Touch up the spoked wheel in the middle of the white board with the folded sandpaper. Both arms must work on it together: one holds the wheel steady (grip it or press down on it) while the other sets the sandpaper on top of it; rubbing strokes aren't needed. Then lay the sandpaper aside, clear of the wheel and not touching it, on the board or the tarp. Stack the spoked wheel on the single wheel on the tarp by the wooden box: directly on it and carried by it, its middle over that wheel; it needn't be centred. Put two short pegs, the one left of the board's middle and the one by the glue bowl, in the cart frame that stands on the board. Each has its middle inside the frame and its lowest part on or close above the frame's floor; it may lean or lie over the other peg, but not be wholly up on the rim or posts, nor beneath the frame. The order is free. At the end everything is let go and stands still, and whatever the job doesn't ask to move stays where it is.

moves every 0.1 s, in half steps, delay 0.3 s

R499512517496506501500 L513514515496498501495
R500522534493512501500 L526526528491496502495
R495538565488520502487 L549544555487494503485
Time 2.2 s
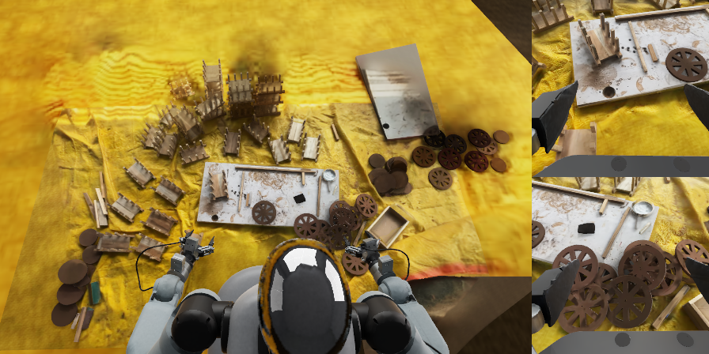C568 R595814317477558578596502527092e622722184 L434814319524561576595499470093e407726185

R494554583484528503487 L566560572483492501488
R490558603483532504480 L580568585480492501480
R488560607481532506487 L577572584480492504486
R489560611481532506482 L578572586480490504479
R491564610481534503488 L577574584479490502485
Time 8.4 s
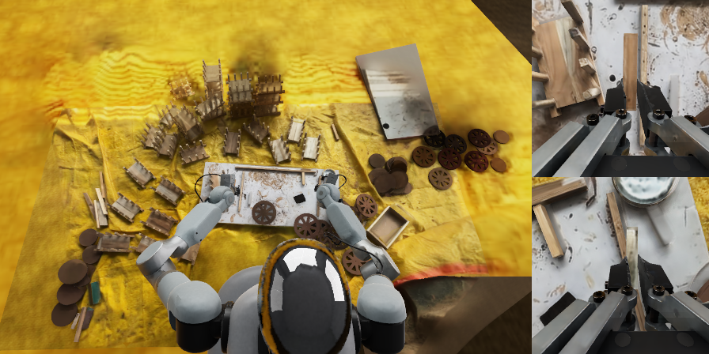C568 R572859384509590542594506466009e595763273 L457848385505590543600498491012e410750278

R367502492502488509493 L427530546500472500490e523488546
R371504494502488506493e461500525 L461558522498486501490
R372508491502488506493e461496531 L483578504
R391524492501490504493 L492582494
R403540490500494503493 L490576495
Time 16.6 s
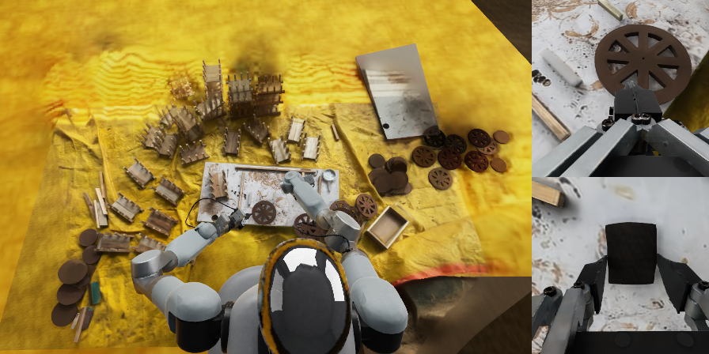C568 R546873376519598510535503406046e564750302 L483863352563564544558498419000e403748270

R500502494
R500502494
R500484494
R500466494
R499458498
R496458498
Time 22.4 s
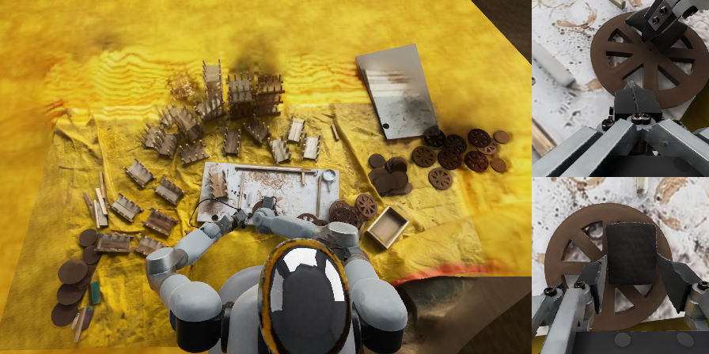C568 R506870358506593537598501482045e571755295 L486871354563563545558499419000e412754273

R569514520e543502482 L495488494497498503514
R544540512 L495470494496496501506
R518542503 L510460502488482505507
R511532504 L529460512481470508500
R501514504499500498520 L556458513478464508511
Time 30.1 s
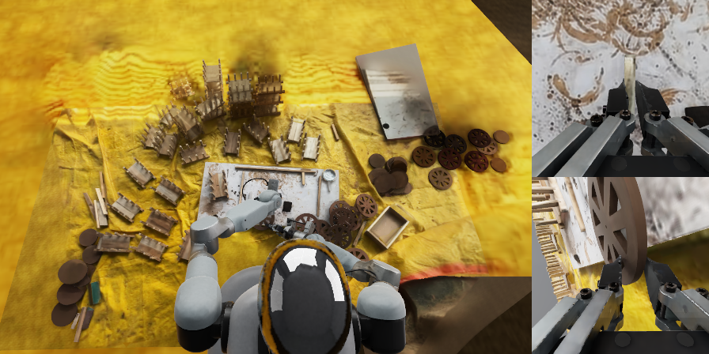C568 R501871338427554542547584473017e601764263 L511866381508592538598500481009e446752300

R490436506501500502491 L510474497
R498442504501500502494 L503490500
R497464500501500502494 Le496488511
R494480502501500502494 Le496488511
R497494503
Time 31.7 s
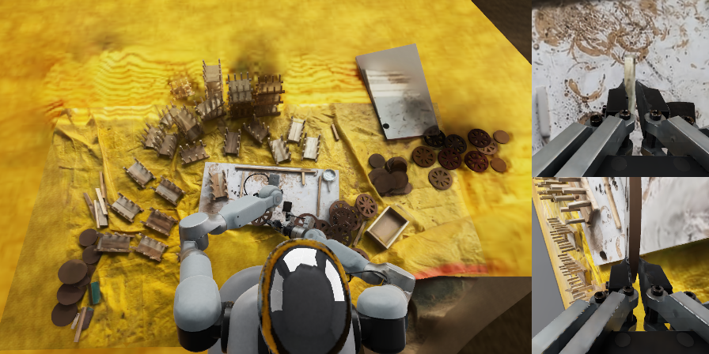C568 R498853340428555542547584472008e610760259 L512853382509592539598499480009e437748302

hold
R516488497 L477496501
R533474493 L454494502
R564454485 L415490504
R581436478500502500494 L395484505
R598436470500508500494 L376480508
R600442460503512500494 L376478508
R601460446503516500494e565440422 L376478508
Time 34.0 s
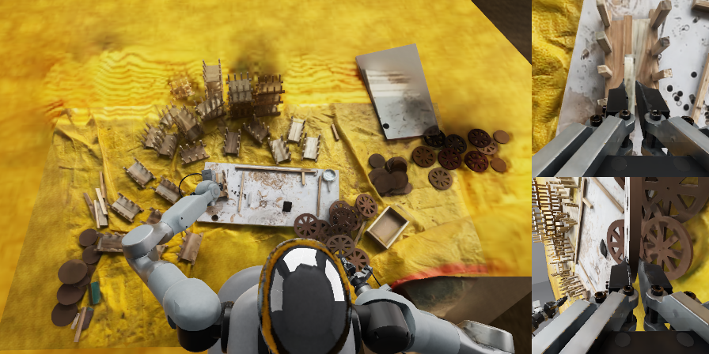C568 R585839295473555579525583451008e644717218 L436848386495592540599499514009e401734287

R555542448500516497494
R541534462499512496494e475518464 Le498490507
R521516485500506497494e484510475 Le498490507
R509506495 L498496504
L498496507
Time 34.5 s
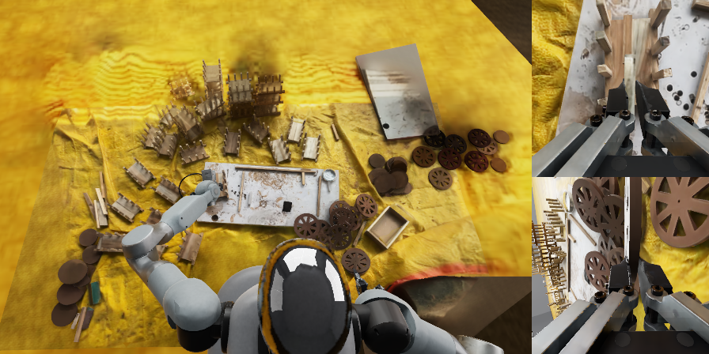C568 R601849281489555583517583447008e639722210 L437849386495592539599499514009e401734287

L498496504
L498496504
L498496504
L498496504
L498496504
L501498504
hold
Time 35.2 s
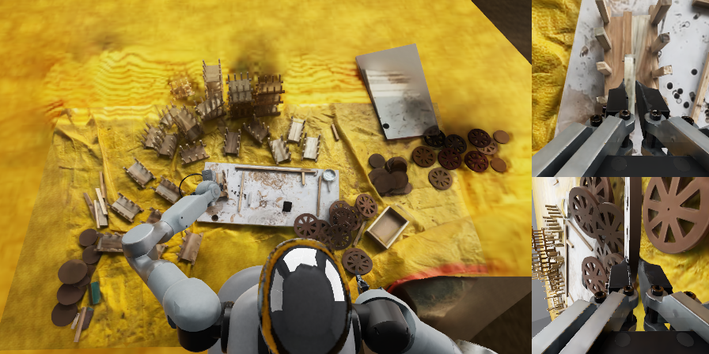C568 R602851280491555583517583447008e637723207 L437849385495592539599499514009e401733288

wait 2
R507516499500500500506 L500500500502500499506
R516532500
R524544503
R522546505
R516540500 L502520496
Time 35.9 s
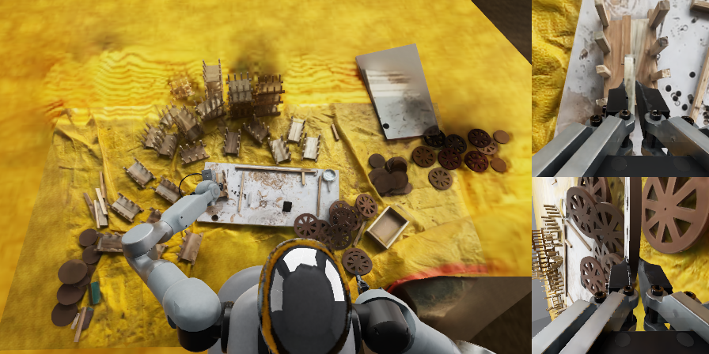C568 R603853279491555583517583447008e637724207 L437848386496592540599498514009e401733288

R509532498 L505536496498498501500
R505530490 L506558495
R507530486 L507568496500496500500
R509536482 L499568493
R510542478 L496562493498494501500
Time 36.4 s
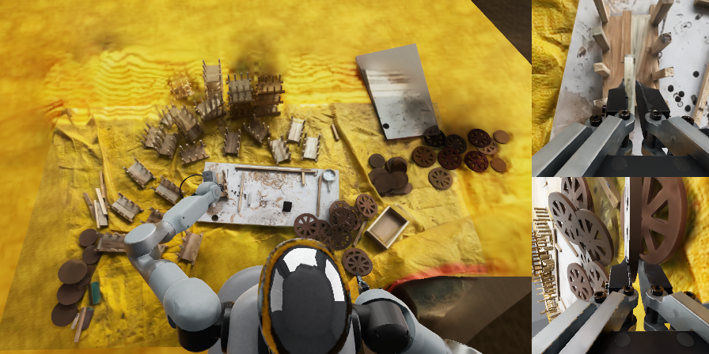C568 R606862279491555583517583447008e632732206 L438852386496592540599498515009e403735288

R512542480497502500506 L496542498
R513540481 L496528498
R511528485496500498506 L494514500
R509516489 L497508497
R508510491496500498506e494502492
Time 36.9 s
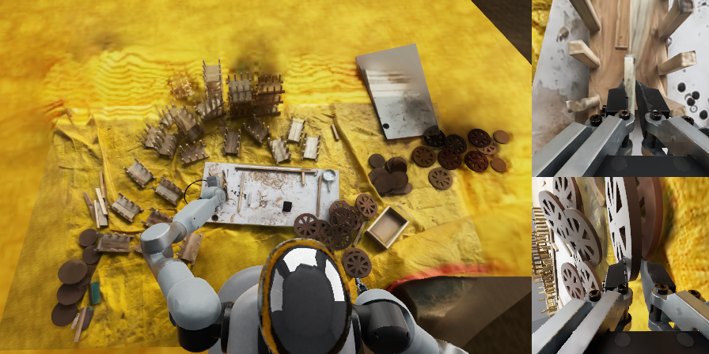C568 R607869277490553584516584449013e627738206 L439866386495592540598498518009e411742290

R508510491e495500491
R508508491
R507508489
R505508490
R505508490
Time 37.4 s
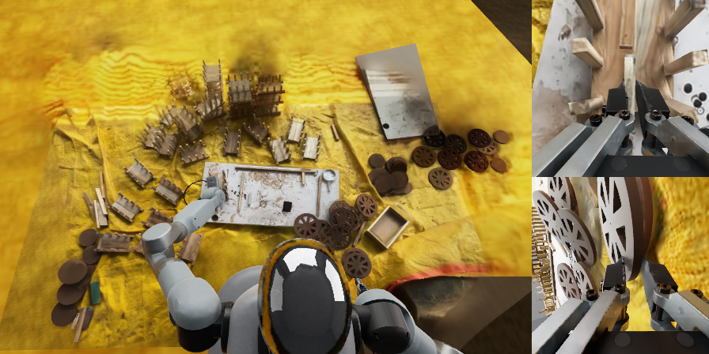C568 R607871277490553584516584448014e625740205 L438867386494592540598499518009e412742291

R505508490
R505508490
R505508490
R506506492
R505504493
R503502495
R502502496
R502502496
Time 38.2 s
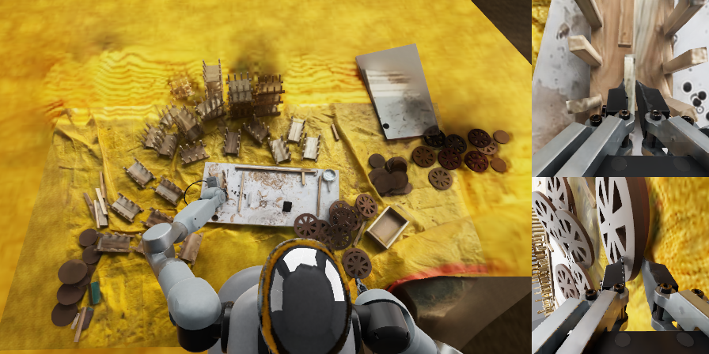C568 R608871276491554583517584448015e625740205 L438867386494592540598499518009e412742291

R502502496
R502502496
R502502496
R502502496
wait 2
R500500497500500500515 L500498500500500500514
R500500500500500500515 L500498500500500500511
R497494505503500500511 L500498500500500500508
R494488515
R495480504 L498474501
R495472491 L497452500
R497458481 L501412502
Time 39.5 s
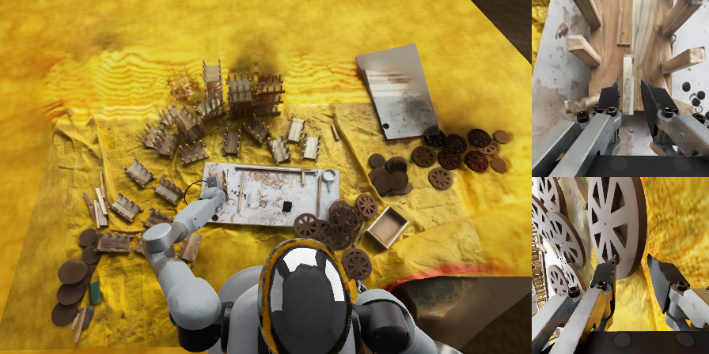C568 R609873273491557582517582445028e625739204 L439867385494592540598498518019e411742290

R498448479 L510386499
R495426488506500500512 L519398473502502499516
R493410498504500502512 L529424444500504497516
R488420508505498503514 L528456440500504497519e463490453
R486440512507498505508e518460493 L519472455500502497511e475498461
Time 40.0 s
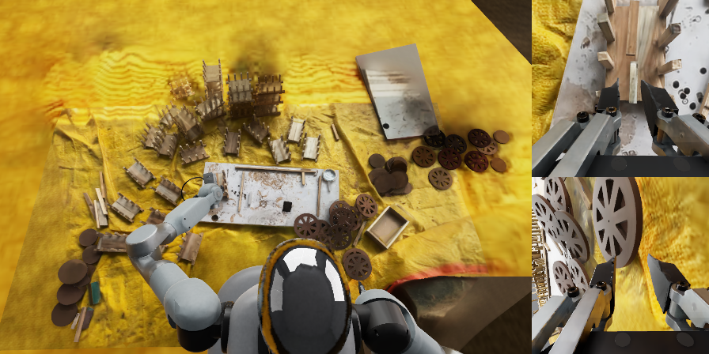C568 R610866266492557582518581445030e628733202 L437850383492592539598500519021e402735287

R487464516507500505500e504482492 L513486476500500497506
R491480518507500502500 L505494493
R493488519
R493488516
R493488516
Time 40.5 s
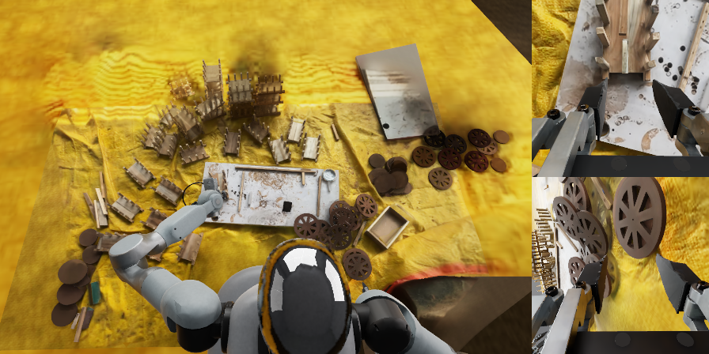C568 R610855264492557582517582445045e634722200 L441842373494592539598499518041e394732279

R493488516
R493488516
R493488516
R496492514
R496494511
R496496508
R497498505
R498498504
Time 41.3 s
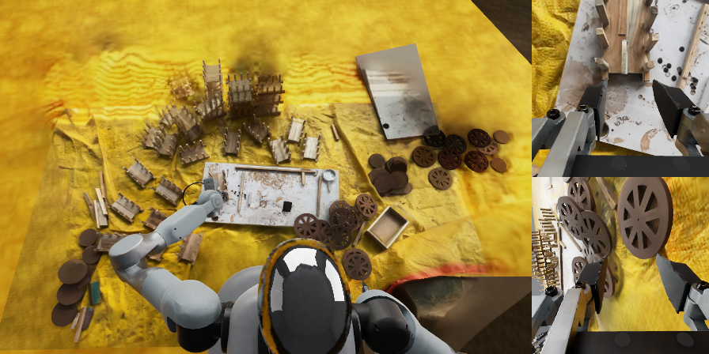C568 R610854265491555583517583447045e634722200 L441841373494592539598498518041e394732279

R498498504
R498498504
R498498504
hold
hold
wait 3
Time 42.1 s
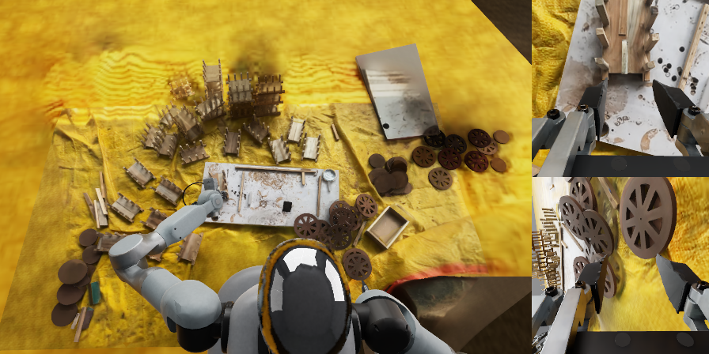C568 R609853266491555583517583447045e634722200 L441841373494592539598498518041e394732279

hold
hold
hold
hold
hold
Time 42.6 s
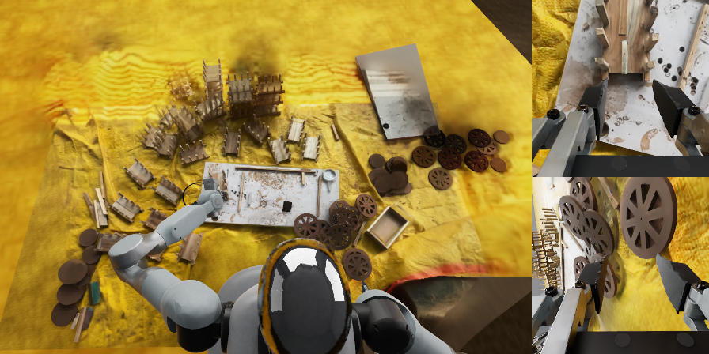C568 R609853266491555583517583447045e634722200 L441841373494592539598498518041e394732279

hold
hold
hold
hold
hold
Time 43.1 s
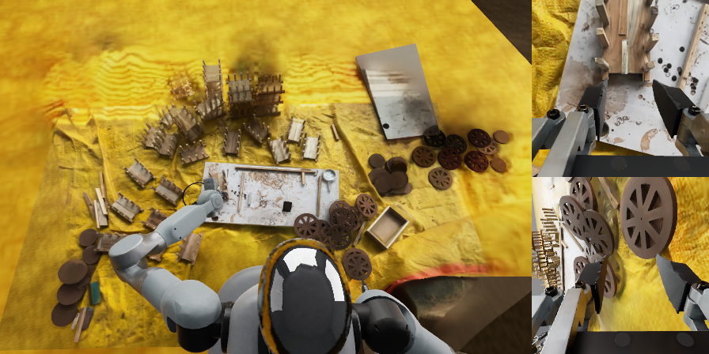C568 R609853266491555583517583447045e634722200 L441841373494592539598498518041e394732279

done
